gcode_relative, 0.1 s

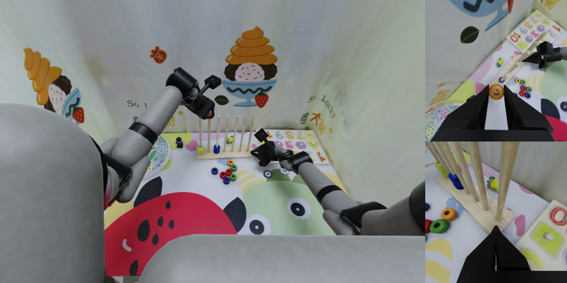R 618 -114 23, 55 58 -60, 72 -69 0, 0. L 637 78 227, 40 -41 -82, -71 -70 0, 28. Base. Camera 64 58 674, 69 1 -72, 1 -100 0

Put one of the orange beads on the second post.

T2 G91 G1 X0.4 Y0.2 Z-2.1 A0.0 B0.0 C0.0 S0.0
